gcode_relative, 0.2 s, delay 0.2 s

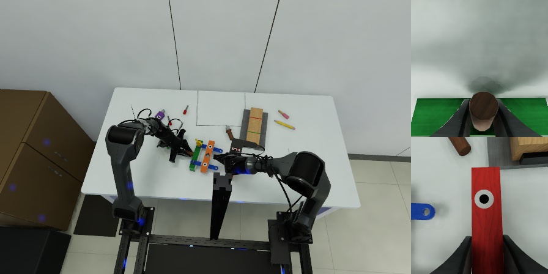R 252 -75 68, 47 -10 -87, -21 -98 0, 26. L 296 129 25, -15 -62 -77, 97 -22 0, 20. Camera -179 21 1016, 49 3 -87, 4 -100 -1

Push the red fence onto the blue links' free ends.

T1 G91 G1 X0.0 Y7.7 Z-5.4 A0.1 B0.2 C-0.5 S0.0
T2 G91 G1 X0.0 Y0.0 Z0.0 A0.0 B0.0 C0.0 S0.0
